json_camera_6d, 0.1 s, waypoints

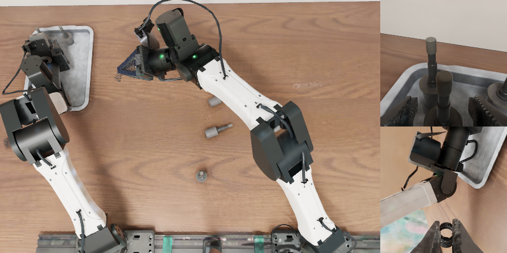R -168 -142 798, -92 15 37, 38 4 92, 13. L -442 -250 985, -26 -82 52, 96 -27 7, 42. Camera 888, -2 -32 -95
{"right": {"position": [-0.168, -0.142, 0.798], "rotation": [-0.126, -0.988, 0.091, 0.383, 0.036, 0.923], "gripper": 0.013}, "left": {"position": [-0.442, -0.250, 0.985], "rotation": [-0.081, -0.513, -0.854, 0.961, -0.267, 0.069], "gripper": 0.042}}

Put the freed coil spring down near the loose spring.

{"right": {"position": [-0.167, -0.143, 0.799], "rotation": [-0.126, -0.987, 0.099, 0.388, 0.043, 0.921], "gripper": 0.000}, "left": {"position": [-0.417, -0.215, 0.937], "rotation": [-0.089, -0.531, -0.843, 0.962, -0.266, 0.066], "gripper": 0.042}}
